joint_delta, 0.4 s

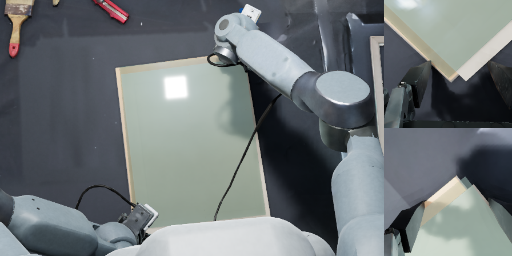R joints -10 82 -66 32 143 -14 47, 546 -138 9, 10 -8 -99, -56 -83 0, 74. L joints 17 -51 105 -102 -85 7 -44, 122 149 12, 12 -12 -99, -69 -73 0, 64. Camera 104 22 1459, 18 -2 -98, -9 -100 0

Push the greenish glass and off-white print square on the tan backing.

R504515511464516485504467 L499515496497496488502474
